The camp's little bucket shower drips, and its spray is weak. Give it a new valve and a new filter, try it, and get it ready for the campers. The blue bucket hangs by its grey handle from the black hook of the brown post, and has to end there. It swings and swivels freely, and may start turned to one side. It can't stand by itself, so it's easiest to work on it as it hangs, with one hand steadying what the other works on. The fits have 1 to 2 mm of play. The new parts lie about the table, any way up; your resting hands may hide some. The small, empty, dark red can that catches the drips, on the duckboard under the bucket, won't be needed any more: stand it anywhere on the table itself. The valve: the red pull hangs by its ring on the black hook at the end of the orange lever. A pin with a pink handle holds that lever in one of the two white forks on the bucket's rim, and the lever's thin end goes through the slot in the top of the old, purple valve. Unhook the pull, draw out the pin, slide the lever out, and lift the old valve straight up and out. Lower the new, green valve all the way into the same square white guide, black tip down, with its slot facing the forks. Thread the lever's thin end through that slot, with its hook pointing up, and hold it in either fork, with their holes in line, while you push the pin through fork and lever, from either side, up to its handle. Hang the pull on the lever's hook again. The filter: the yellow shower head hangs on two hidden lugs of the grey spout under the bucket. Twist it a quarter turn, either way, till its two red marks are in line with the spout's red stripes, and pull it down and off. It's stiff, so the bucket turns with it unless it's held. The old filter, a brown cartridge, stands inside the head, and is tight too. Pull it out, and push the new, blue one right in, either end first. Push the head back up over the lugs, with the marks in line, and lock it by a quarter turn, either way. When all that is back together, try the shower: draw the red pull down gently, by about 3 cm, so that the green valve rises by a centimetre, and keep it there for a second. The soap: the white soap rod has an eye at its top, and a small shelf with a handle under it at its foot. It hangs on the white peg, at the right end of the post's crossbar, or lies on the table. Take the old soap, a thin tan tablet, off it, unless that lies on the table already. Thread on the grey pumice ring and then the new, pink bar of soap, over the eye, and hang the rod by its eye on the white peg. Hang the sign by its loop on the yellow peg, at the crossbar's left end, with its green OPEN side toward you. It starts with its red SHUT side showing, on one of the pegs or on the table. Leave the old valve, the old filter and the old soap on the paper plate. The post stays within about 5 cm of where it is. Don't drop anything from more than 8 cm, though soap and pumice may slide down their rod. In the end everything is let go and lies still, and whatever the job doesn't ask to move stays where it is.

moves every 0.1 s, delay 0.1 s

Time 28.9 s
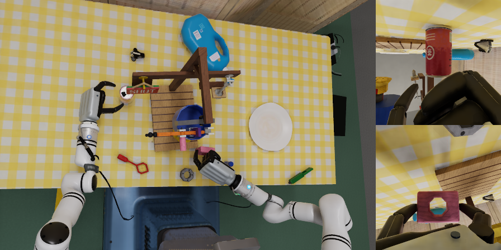C575 R576740243491568573403479508061e658674196 L498734292589525538460500592062e466668193

R478507493512488491490
R478508493512488491490
R479509493512489491490
R487505495507493494490
R492508496504496497490
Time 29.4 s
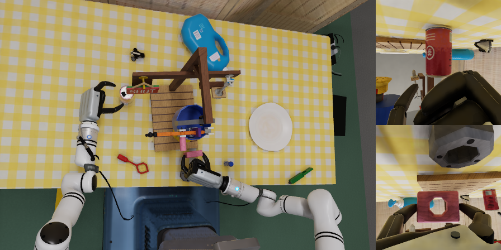C575 R566744240486554583401495486061e651676200 L498734292589525538460500592062e466668193

R493511498504497498490
R493513497503496497490
R495507498502497498490
R497506499
R498507499
